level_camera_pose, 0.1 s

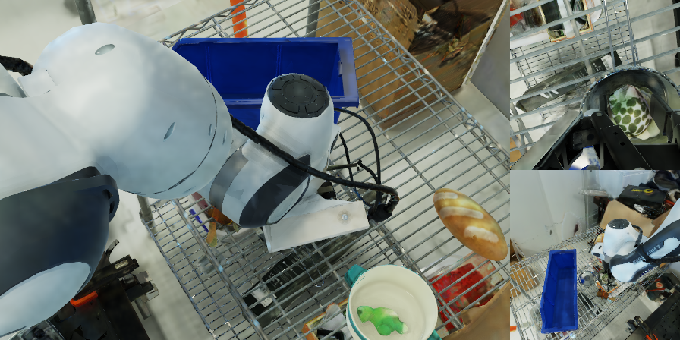R 50 905 430, -1 100 0, -96 0 -28, 45. Camera 931, 0 86 51, 100 0 0
R512726357499600500404500472045

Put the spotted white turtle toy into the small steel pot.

R512719357499600501404500473054
